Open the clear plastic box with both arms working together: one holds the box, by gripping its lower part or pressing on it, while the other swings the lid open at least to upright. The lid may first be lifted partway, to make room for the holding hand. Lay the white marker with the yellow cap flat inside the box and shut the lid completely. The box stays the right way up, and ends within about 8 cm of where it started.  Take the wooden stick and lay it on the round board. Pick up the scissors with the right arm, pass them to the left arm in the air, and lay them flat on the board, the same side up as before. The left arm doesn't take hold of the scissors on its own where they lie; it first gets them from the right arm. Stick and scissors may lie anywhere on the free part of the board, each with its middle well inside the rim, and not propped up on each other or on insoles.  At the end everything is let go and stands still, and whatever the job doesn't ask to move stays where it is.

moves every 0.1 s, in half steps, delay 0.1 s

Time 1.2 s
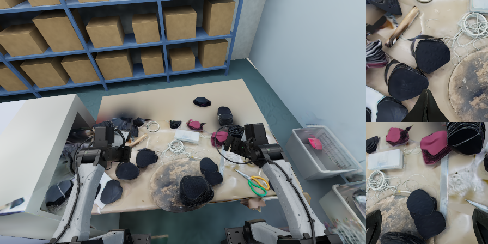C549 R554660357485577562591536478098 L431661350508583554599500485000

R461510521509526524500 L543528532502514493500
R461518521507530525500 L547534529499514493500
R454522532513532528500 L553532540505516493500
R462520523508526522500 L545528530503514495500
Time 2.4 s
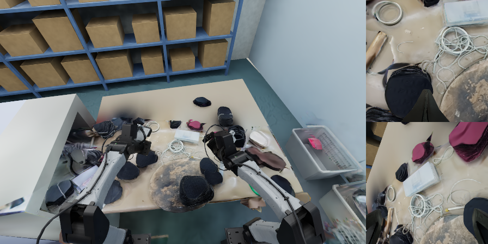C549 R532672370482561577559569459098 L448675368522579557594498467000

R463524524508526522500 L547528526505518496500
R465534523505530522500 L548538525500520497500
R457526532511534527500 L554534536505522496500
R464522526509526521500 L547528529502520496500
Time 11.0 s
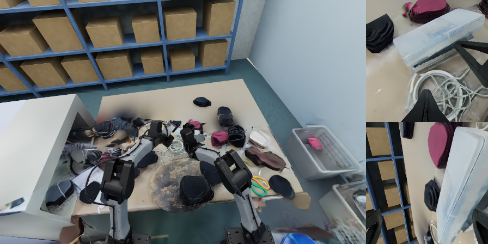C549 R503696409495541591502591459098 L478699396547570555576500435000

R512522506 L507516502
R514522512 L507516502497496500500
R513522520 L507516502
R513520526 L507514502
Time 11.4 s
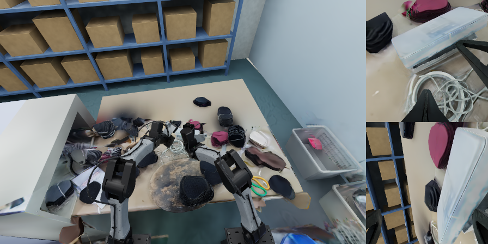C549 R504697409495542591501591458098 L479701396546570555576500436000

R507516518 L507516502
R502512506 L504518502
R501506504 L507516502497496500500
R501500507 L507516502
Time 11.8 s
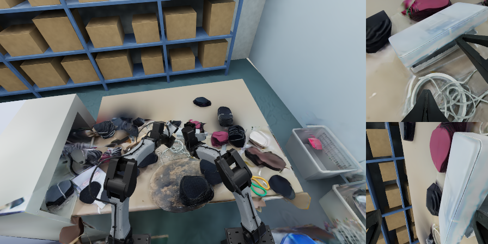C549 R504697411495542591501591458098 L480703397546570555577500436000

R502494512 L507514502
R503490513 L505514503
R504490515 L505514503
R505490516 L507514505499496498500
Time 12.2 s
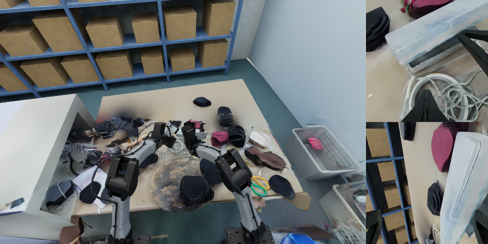C549 R504695412495542590501591458098 L480705398545570555577500437000

R505492516 L508514504
R505492516 L508514504
R504496515 L505514503
R504498515 L505514503500496500500
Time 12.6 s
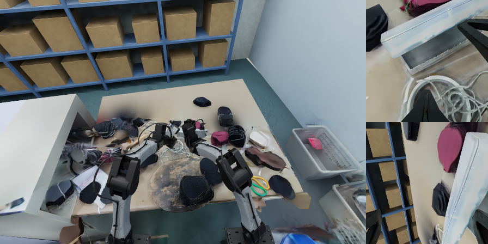C549 R505692414495542591500591458098 L481707399545570556578500438000

R504504512 L504510502
R505508509 L504508499
R505514506 L502510496
R505514506 L500508497
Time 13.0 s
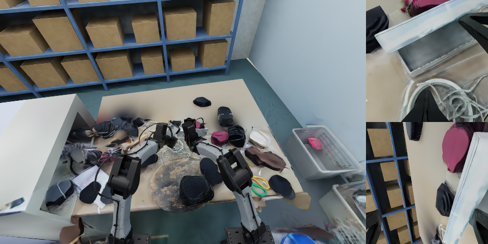C549 R505691415495541591500591459098 L482708399544569557579501438000

R504514505 L500508497
R504514505 L500508497
R504514505 L500506497
R503514503 L500504497
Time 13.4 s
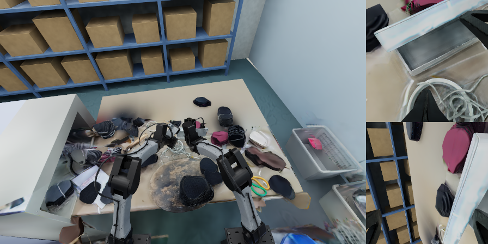C549 R505692415495542591501591458098 L482708399544570557579500439000

R501510502 L500504497
R498504501 L500504497
L500504497
L500504497
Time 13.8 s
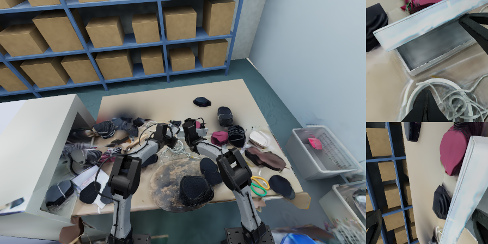C549 R505692416495542591502591458098 L482708399544570557579500439000

hold
L499504498
L499504498
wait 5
L505502506499494498500
L510504515499490498500
L517502527502482499500
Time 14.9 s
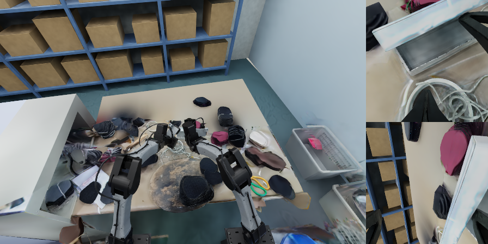C549 R505693416495542591502591458098 L482710399543571556580499440000

L524492542505476496500
L525480554507480497500
L524476558507486497500
L517482550506492498500
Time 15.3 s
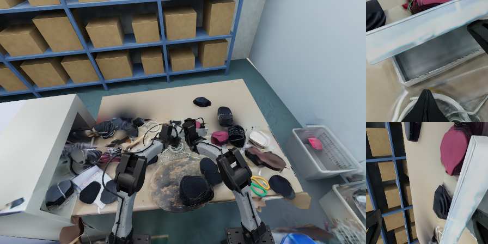C549 R505693416495542591502591458098 L487711405539569561584499446000

L513492538
L509502524
L507508515
L504500512
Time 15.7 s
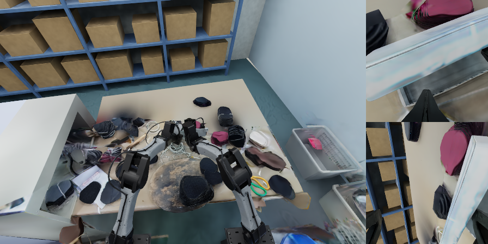C549 R505693416495542591502591458098 L488715409538570561585499448000

L504496512
L504496512
L503502510
L503502507
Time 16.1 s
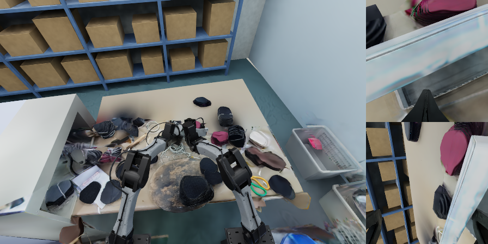C549 R505693416495542591502591458098 L489715410538569562585499448000

L501508504
L501514504
L501514502
L500516500
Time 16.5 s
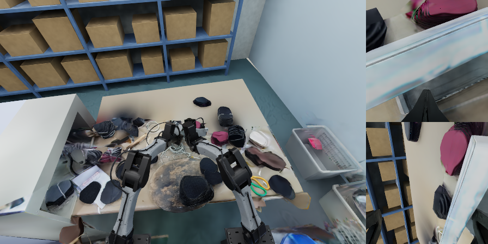C549 R505693416495542591502591458098 L489715410539567563585500448000

L499518498
L499518498
L499518496
L499516496
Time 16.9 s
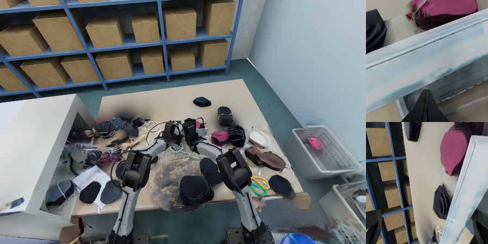C549 R505692416495542591502591458098 L489716411539567564586500448000

L499518496
L499516496
L499516496
L499516496
L499516496
L499516496
L499516496
L499516496
R503498523500492500500 L499514496
R508494548502484499500 L498514494
R511490555502484499500 L498514494
R512490547500488497500 L498514494
R503490539499492496500 L499514496
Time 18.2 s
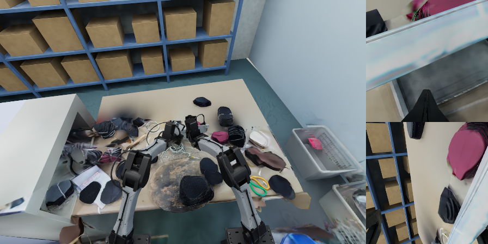C549 R507692423491542590503591458098 L489716411539567564586500448000

R497490538502494496500 L499514496
R501494543503496497500 L498514494
R507500543 L498514494
R509504537 L498514494
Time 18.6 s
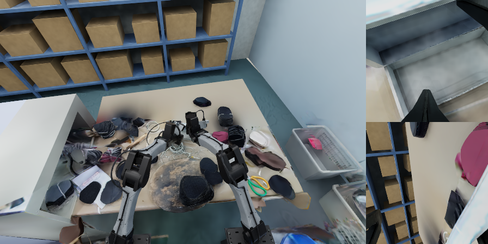C549 R506691431489542590503591458098 L489716411539567564586500448000

R508504529 L498514494
R507502518 L498514494
R505502509 L498512494
R509494485 L498510494
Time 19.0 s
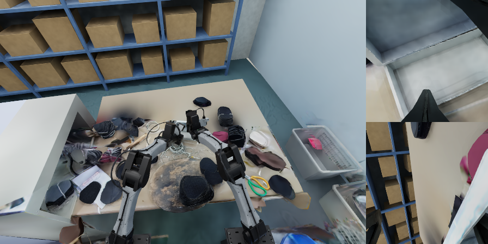C549 R506691433489542590503591458098 L489716411539567564586500448000

R511488466 L499504496
R514476440 L499502498
R514442425 L498496501
R512418442510500500500 L498494501
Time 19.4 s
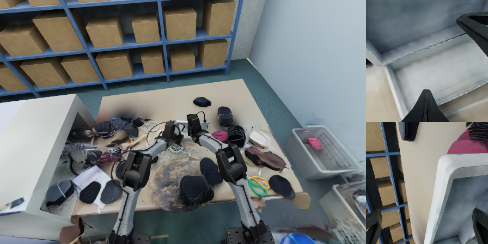C549 R510695426490546588505589454098 L489716411538567563586500448000

R504408438511500501500 L500490503
R501422425508500501500 L499484506
R500446433 L499484506
R500456459507500499500 L499476508
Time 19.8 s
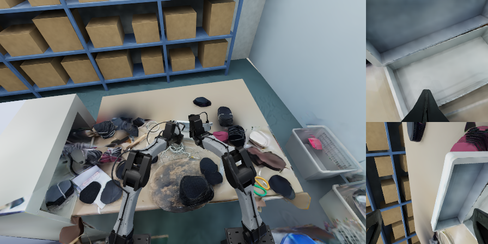C549 R510686417489545589505590456098 L489716411538569562586499448000

R502468478507502499500 L499470508
R505478483 L498454510
R503476485 L497438513
R502474486 L489414512506500498500
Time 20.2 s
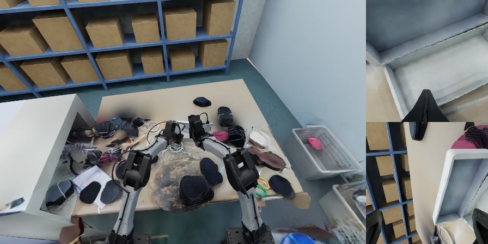C549 R510686417489544589505590456098 L489716410537572559586498448000

R500474484 L484396513510500497500
R500476487 L484386515515500496500
R498480491 L479378512518500493500
R499490496 L472372510521500494500
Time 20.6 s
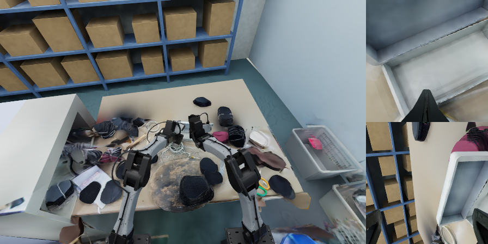C549 R510683415490542590505591458098 L488715408535575555586497449000

L468368508522500492500
R500506500 L468370505522502492500
R500504500 L473378504521502494500
L477384503519504492500
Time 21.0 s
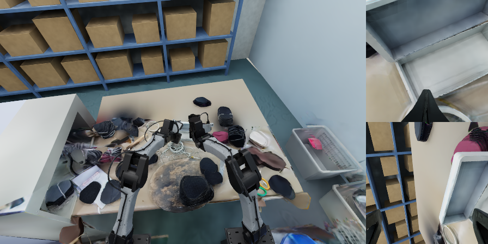C549 R511683415490542590505591458098 L485711408535575557586498450000

L480390501518504493500
L480390501518504493500
L480388501519504492500
L483388504519504492500
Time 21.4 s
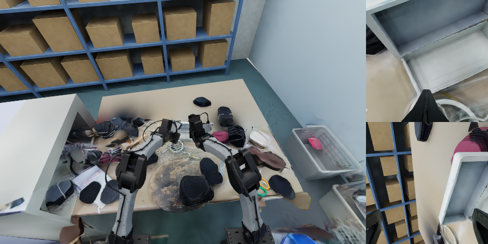C549 R511683415490542590505591458098 L483710407534575556586498449000

L487392506519502492500
L489396509519502492500
L491398508519502492500
L491400508519504492500
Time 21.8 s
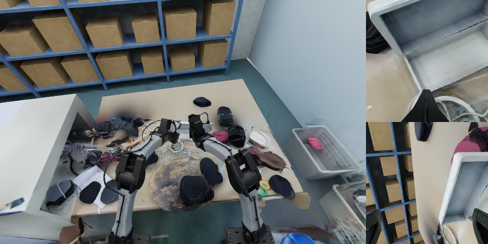C549 R511683415490542590505591458098 L482709406534575556586498449000

L491400508519504492500
L492404509519502492500
L498422507515502493500
L501452504509502495500
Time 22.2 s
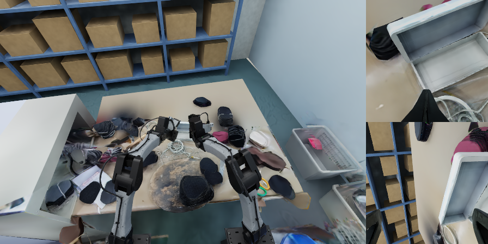C549 R511683415490542590505591458098 L481699407537570561586499449000

L504482502
L500496503
hold
hold
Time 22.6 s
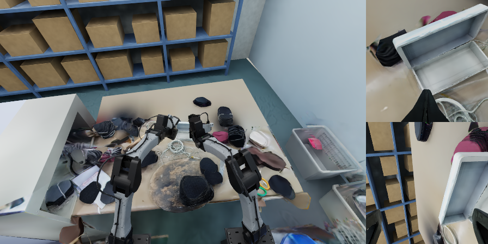C549 R510683415490542590505591458098 L481696407538569561585499448000

hold
hold
hold
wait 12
R498502494499492496460 L492502499498500501540
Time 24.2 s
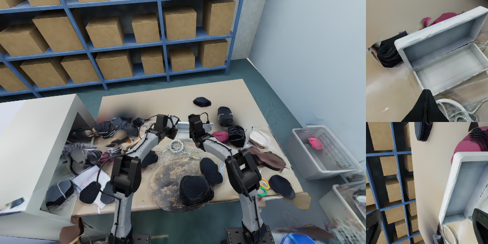C549 R510683415490542590506591458087 L481696408538569562585499448009

R497504487500484490460 L483502498498500501540
R497506480501472482460 L471502495497502503536
R496496475503464475460 L464502490495504504515
R496480475506458472468 L462498487495506504507
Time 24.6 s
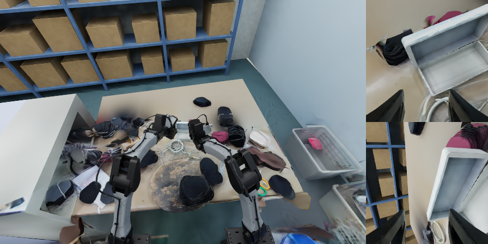C549 R508689411483546587518588457027 L476697408537570561586499449053

R496470475509456472487 L463494486495508504500
R501472476509454470500 L465490485495508504500
R501480476509454470500 L466482486497510503500
R499484473508454468500 L466476489500510503500
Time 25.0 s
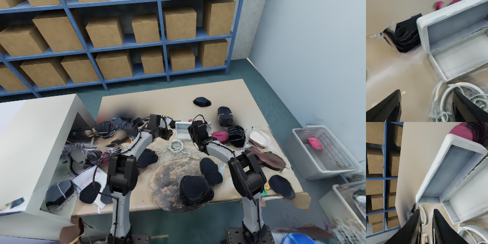C549 R507687407470548582539585465015 L469699406536575556585499448054

R499490470506454469500 L467472491501510502500
R501490469505454468500 L467470491503508500500
R501488469506452469500 L470472491501508502500
R500486472506452469500 L468474489501510502500
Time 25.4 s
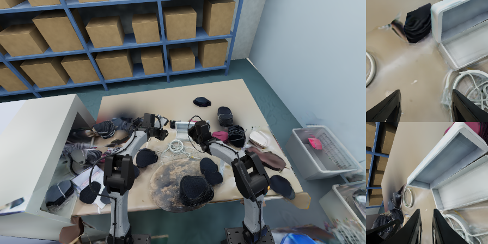C549 R505689401458555573561576478015 L461699405536576554584499446054

R499486470507452471500 L468476489501510502500
R497484471509452472500 L467476491501510502500
R497476474511452473500 L467476491501510502500
R498468478513452474500 L468476492501510502500
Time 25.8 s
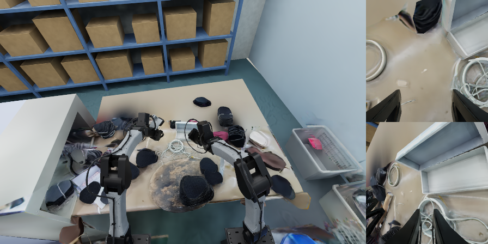C549 R504694395452563561575565491015 L454698405535578551583499444054

R496460483516452475500 L468480489500510503500
R494452489517452476500 L468484492500508503500
R494452489518452478500 L468490492500508503500
R495456491518454478500 L467494491500508503500
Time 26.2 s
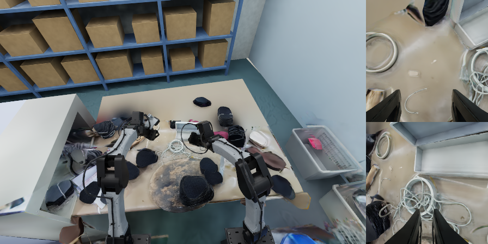C549 R503695390449571548584553510015 L447697404535580550582500443054

R497462490517454476500 L468500489497510503500
R497466490516454475500 L467502491497510503500
R492470491516452475500 L468504492497510503500
R491480489514452476500 L468516489494510502500
